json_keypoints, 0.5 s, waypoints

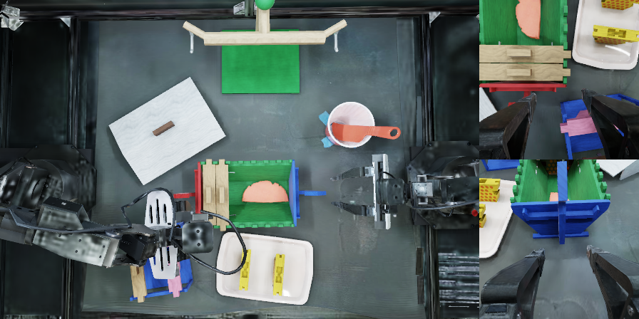R -12 -189 94, -1 90 -43, 100 1 0, 44. L -76 113 166, 2 -43 -90, -100 -7 1, 49. Camera 5 0 900, 7 2 -100, -1 -100 -2
{"right": {"points": [-10.6, -297.0, 146.6, -43.8, -189.2, 94.6, 19.8, -188.6, 94.4]}, "left": {"points": [-78.9, 164.8, 273.9, -110.5, 110.2, 166.2, -41.7, 115.2, 165.5]}}

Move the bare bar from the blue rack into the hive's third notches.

{"right": {"points": [-10.7, -297.1, 146.5, -44.1, -189.3, 94.6, 20.2, -188.7, 94.3]}, "left": {"points": [-179.3, 296.2, 256.1, -206.8, 241.2, 147.5, -138.7, 251.2, 147.0]}}
